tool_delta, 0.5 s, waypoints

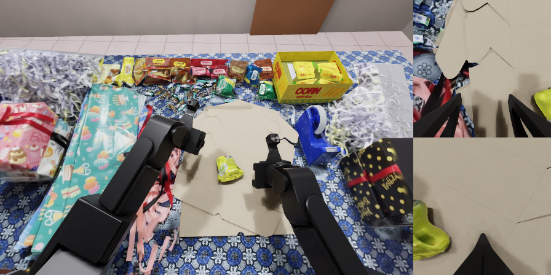R 156 535 196, -20 86 47, 98 16 12, 0. L -41 503 280, 32 89 33, 87 -14 -47, 59. Base. Camera 557, 0 87 50, 100 0 0

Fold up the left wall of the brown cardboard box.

R491503503500497500500 L499501504500500500501 B500500501
